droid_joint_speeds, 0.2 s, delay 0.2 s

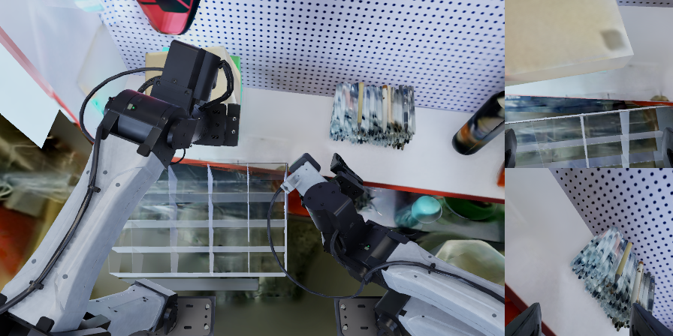R joints 46 60 21 4 43 -27, 275 -106 144, 91 -3 -41, 30 -62 72, 58. L joints -23 76 81 -62 -11 -14, 312 132 265, 56 -4 -83, -9 -100 -1, 95. Camera -30 34 798, 42 1 -91, 0 -100 -2

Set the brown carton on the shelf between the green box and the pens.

[0.25, 0.37, 0.09, 0.34, 0.19, -0.26, 0.34, 0.43, -0.02, 0.20, -0.25, 0.18, 0.27, 0.03]
